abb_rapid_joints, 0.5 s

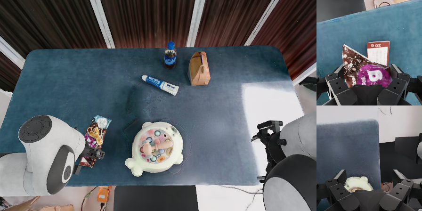R joints 0 -40 0 -153 1 113 46, 335 -251 310, 0 1 -100, -100 3 0, 85. L joints 29 -1 -26 -162 0 161 148, 365 275 71, -1 0 -100, 16 99 0, 80. Camera 263 -7 767, 42 3 -91, 4 -100 -1
T_ROB_R: MoveAbsJ [-0.4,-39.7,0.3,-153.1,0.7,113.4,45.8], vmax, fine, tool0;
T_ROB_R: g_MoveTo 85.0;
T_ROB_L: MoveAbsJ [29.3,-0.7,-25.6,-162.1,0.2,161.1,147.9], vmax, fine, tool0;
T_ROB_L: g_MoveTo 80.1;

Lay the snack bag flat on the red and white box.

T_ROB_L: MoveAbsJ [31.8,1.2,-22.7,-166.5,3.3,167.4,150.1], vmax, fine, tool0;
T_ROB_L: g_MoveTo 80.0;
